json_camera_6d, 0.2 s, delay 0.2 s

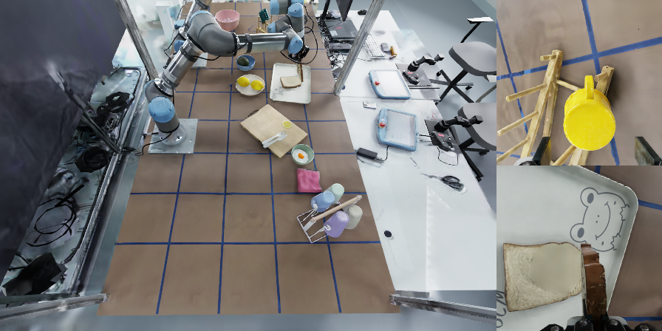R 320 -648 1338, 27 43 86, 95 -27 -16, 9. L 280 -941 1515, 0 -2 100, -21 98 2, 78. Camera 1010, 1 -49 -87
{"right": {"position": [0.320, -0.648, 1.338], "rotation": [-0.162, -0.864, 0.477, 0.950, -0.267, -0.161], "gripper": 0.009}, "left": {"position": [0.280, -0.941, 1.515], "rotation": [0.978, 0.208, 0.009, -0.208, 0.978, 0.023], "gripper": 0.078}}

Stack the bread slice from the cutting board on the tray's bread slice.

{"right": {"position": [0.321, -0.644, 1.346], "rotation": [-0.164, -0.863, 0.479, 0.951, -0.268, -0.157], "gripper": 0.008}, "left": {"position": [0.280, -0.941, 1.515], "rotation": [0.978, 0.206, 0.010, -0.207, 0.978, 0.024], "gripper": 0.078}}
